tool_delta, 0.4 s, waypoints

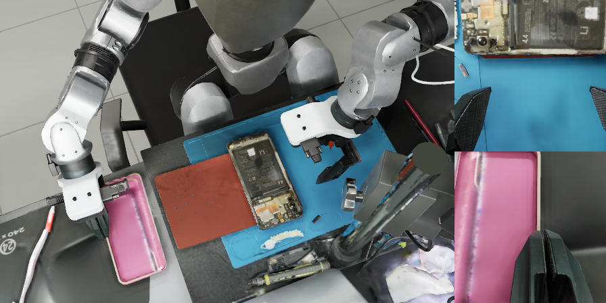R -189 766 261, 23 75 -62, -94 0 -34, 2. L 122 712 367, -35 93 -11, -33 -1 95, 82. Camera 766, 0 89 46, 100 0 0

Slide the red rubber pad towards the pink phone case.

R498499503500500501498 L500500500500500500501
